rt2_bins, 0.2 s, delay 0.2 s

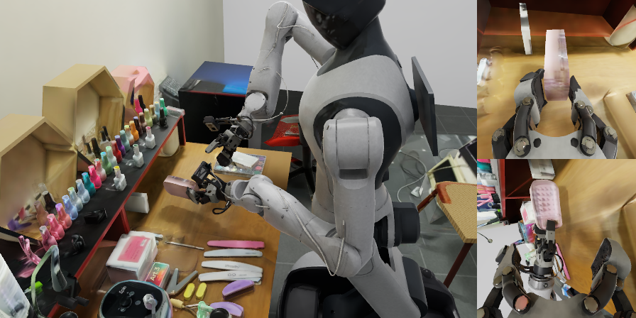R 421 -36 146, 56 61 -56, -23 -54 -81, 109. L 459 82 94, 94 -20 -29, -16 -97 17, 33. Camera 88 950 890, 19 -79 -58, -97 -23 0

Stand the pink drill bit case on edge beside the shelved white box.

0 120 109 127 103 138 130 23 139 124 117 143 124 147 255
